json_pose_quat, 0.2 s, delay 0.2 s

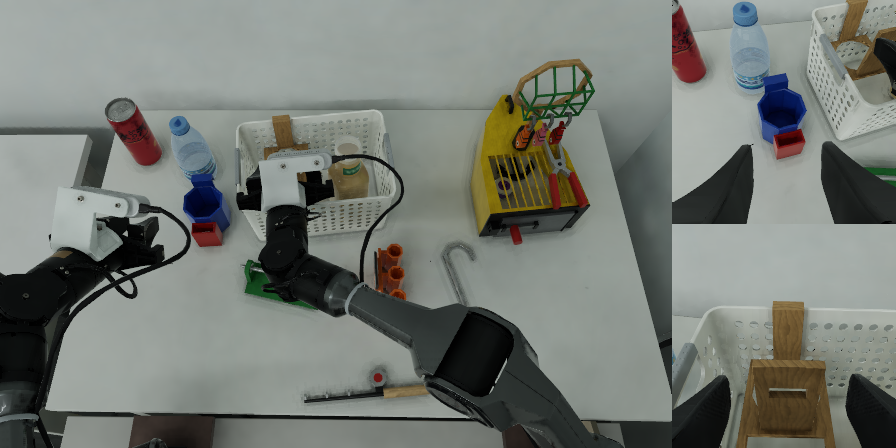R 442 123 163, 92 12 -37, 13 -99 1, 63. L 306 306 237, 76 -16 -63, -18 -98 4, 36. Camera 3 14 854, 44 3 -90, 2 -100 -3
{"right": {"position": [0.442, 0.123, 0.163], "rotation": [0.032, -0.824, -0.060, -0.562], "gripper": 0.063}, "left": {"position": [0.306, 0.306, 0.237], "rotation": [0.056, 0.898, -0.074, 0.429], "gripper": 0.036}}

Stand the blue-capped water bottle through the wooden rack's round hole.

{"right": {"position": [0.422, 0.116, 0.194], "rotation": [0.033, -0.814, -0.062, -0.576], "gripper": 0.064}, "left": {"position": [0.359, 0.310, 0.234], "rotation": [0.034, 0.900, -0.063, 0.430], "gripper": 0.041}}
